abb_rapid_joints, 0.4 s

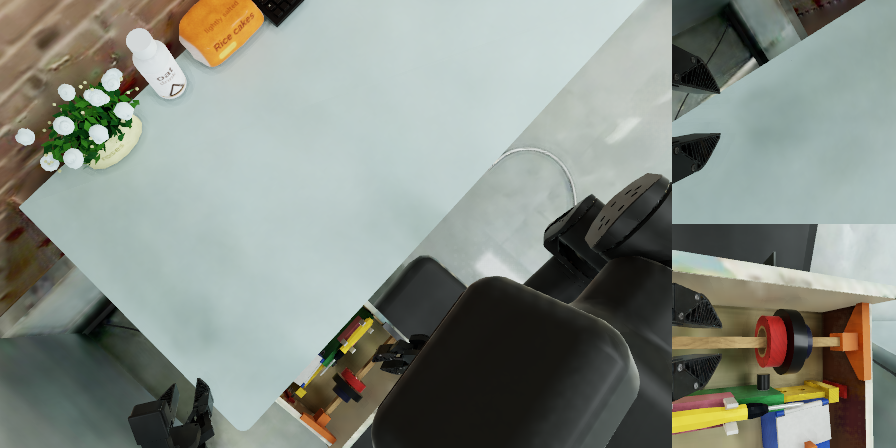R joints 1 -25 88 -77 16 23 -17, 56 30 -206, 33 51 -79, 92 0 39, 25. L joints -12 96 -61 -132 67 15 15, 293 289 75, 47 -30 -83, -57 -82 -2, 38. Camera 199 22 998, 11 -12 -99, -73 -69 0
T_ROB_R: MoveAbsJ [1.1,-24.9,87.7,-77.2,16.1,22.8,-16.6], vmax, fine, tool0;
T_ROB_R: g_MoveTo 25.0;
T_ROB_L: MoveAbsJ [-12.2,95.7,-60.5,-132.2,66.7,14.5,15.1], vmax, fine, tool0;
T_ROB_L: g_MoveTo 38.4;

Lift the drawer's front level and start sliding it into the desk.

T_ROB_R: MoveAbsJ [2.0,-28.8,88.0,-83.9,16.8,25.8,-16.4], vmax, fine, tool0;
T_ROB_R: g_MoveTo 26.2;
T_ROB_L: MoveAbsJ [-7.7,98.6,-65.9,-136.1,58.3,9.5,18.1], vmax, fine, tool0;
T_ROB_L: g_MoveTo 39.0;
